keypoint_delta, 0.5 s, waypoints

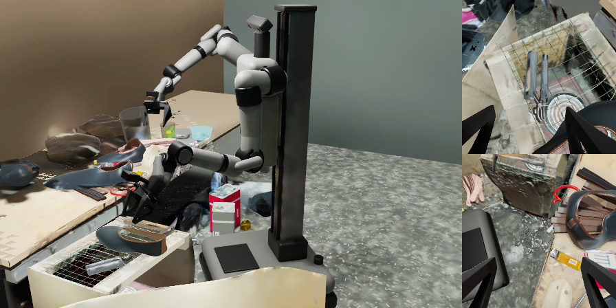R -318 576 1940, -8 72 -68, -99 -1 11, 79. L -300 676 1311, -60 66 -45, -60 1 80, 65. Base. Camera 796, 0 34 94, 100 0 0

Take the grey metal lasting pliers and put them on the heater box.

R500500499504501502495500502 L500501502498500503504500495 B500500500
